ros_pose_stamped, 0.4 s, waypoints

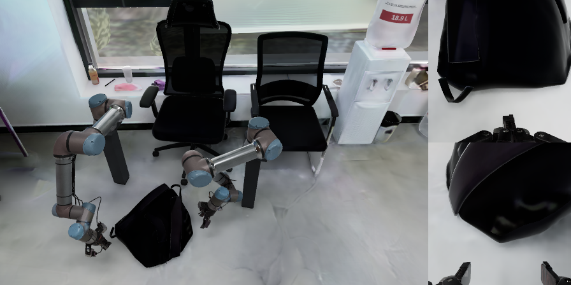R -322 -231 154, -20 39 -90, 95 28 -9, 87. L -619 262 203, 31 -22 -93, -58 -82 0, 0. Camera -1384 -542 1920, 71 15 -69, 22 -98 1
right_pose: {position: {x: -0.3223, y: -0.2315, z: 0.1538}, orientation: {x: -0.590, y: -0.776, z: -0.099, w: 0.202}}
right_gripper: {position: 0.0871}
left_pose: {position: {x: -0.6187, y: 0.2622, z: 0.2032}, orientation: {x: 0.935, y: -0.298, z: 0.183, w: 0.058}}
left_gripper: {position: 0.0000}

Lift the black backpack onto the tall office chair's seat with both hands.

right_pose: {position: {x: -0.2130, y: -0.1553, z: 0.1172}, orientation: {x: -0.410, y: -0.876, z: -0.100, w: 0.233}}
right_gripper: {position: 0.0876}
left_pose: {position: {x: -0.6126, y: 0.2472, z: 0.0999}, orientation: {x: 0.935, y: -0.298, z: 0.183, w: 0.059}}
